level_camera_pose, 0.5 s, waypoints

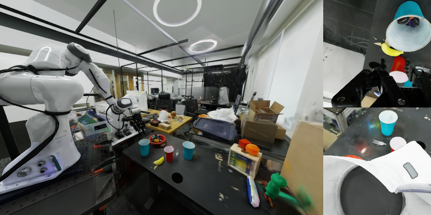R -157 356 669, 36 86 -35, 40 20 90, 37. Camera 559, 0 21 98, 100 1 0
R461589417536586465540520590037

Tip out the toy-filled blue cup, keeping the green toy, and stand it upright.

R466598434548570447563514576036
